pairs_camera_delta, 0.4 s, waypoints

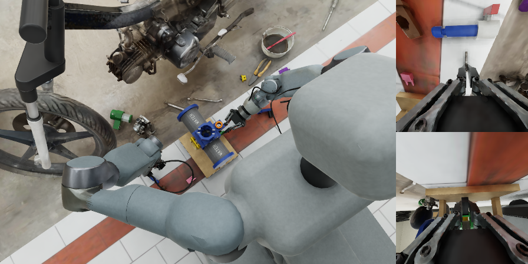R 98 4 1376, -69 62 37, 58 78 -23, 16. L -169 135 1376, 4 22 97, -76 -63 17, 6. Camera 1376, 0 -25 -97

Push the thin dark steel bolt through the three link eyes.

R: position x=+0 y=+0 z=+0 rotation rx=+0.2 ry=-0.2 rz=-0.1 grip=-16 | L: position x=+1 y=-8 z=-49 rotation rx=-0.3 ry=-0.1 rz=-0.3 grip=-6
